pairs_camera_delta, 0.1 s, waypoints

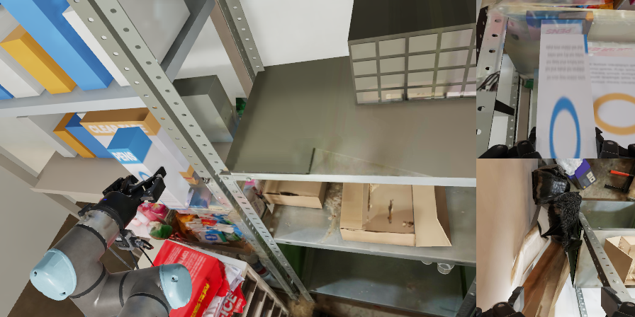R 555 105 337, 41 14 90, -91 0 41, 87. L -208 33 779, 33 -55 76, -91 3 41, 61. Camera 929, -35 -59 -73

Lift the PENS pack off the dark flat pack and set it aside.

L: position x=-5 y=+1 z=-5 rotation rx=+0.1 ry=-0.2 rz=-0.2 grip=-40
